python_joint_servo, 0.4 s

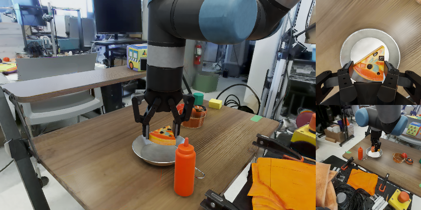R joints -188 -66 118 -142 -90 31, 528 65 62, 0 0 -100, -63 -78 0, 55. Camera 245 400 302, 62 -70 -37, -74 -67 4
arm.servo_j([-3.275, -1.155, 2.061, -2.481, -1.567, 0.545])
arm.gripper.move(0.055)

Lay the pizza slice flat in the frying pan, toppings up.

arm.servo_j([-3.274, -1.086, 2.078, -2.563, -1.567, 0.545])
arm.gripper.move(0.015)
